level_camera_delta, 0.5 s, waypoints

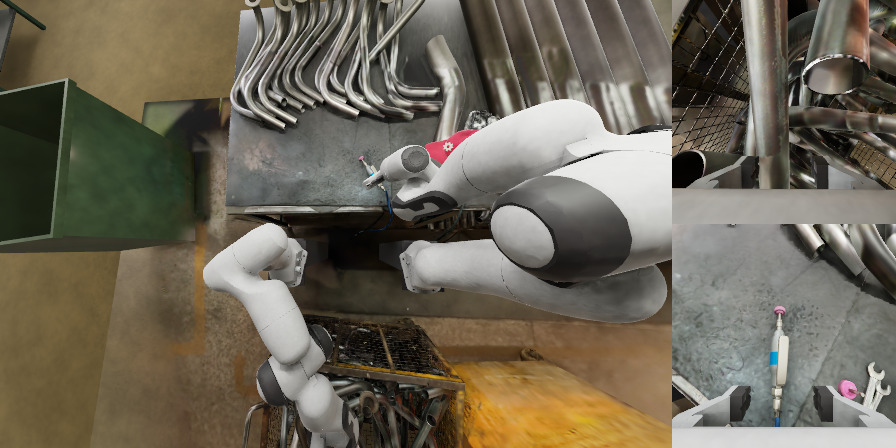R 120 747 297, -14 96 26, 84 -2 54, 55. L -124 978 -741, 1 100 -1, 47 -2 -88, 47. Camera 865, -10 99 12, 100 10 0

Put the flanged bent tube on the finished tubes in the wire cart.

R500500500500500500501 L495397512503500501502
